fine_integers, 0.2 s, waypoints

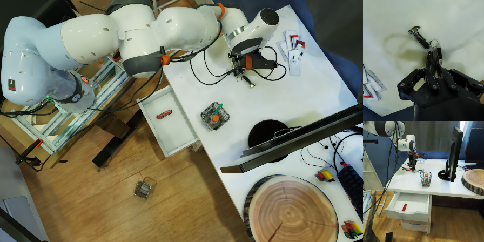R 441 606 30, -1 -1 -100, -79 -62 1, 31. Camera 526 42 1038, -13 16 -98, 78 63 0
44055,60616,3033,28126,-13723,-85,3142

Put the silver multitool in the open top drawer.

42794,56592,6767,27467,-15134,-13,27
